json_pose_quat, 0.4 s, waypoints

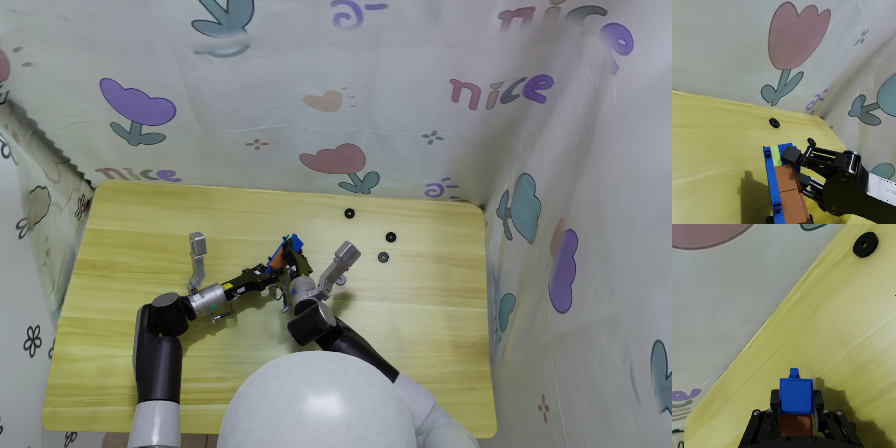R 500 75 63, 82 20 -53, -33 -58 -74, 30. L 451 121 45, 52 -81 -27, -52 -55 66, 29. Camera 68 -18 1248, 39 0 -92, 2 -100 1
{"right": {"position": [0.500, 0.075, 0.063], "rotation": [0.294, -0.802, 0.350, -0.385], "gripper": 0.030}, "left": {"position": [0.451, 0.121, 0.045], "rotation": [0.465, 0.791, -0.100, 0.385], "gripper": 0.029}}

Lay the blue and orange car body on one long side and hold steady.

{"right": {"position": [0.500, 0.075, 0.062], "rotation": [0.294, -0.802, 0.349, -0.386], "gripper": 0.046}, "left": {"position": [0.451, 0.120, 0.044], "rotation": [0.464, 0.793, -0.099, 0.383], "gripper": 0.015}}
